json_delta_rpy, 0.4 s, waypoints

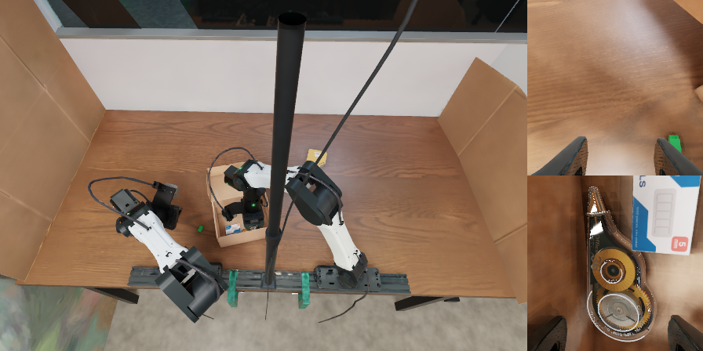R 168 63 42, -37 2 -93, 91 21 -35, 59. L 185 317 129, 62 -17 -77, -26 -96 1, 39. Camera -198 18 945, 54 1 -84, 2 -100 1

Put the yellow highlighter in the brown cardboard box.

{"right": {"position": {"x": 42.1, "y": -23.8, "z": 116.1}, "rotation": {"roll": 4.5, "pitch": -8.0, "yaw": 3.5}, "grip": 0.50}, "left": {"position": {"x": 0.3, "y": 0.2, "z": -0.1}, "grip": 0.42}}
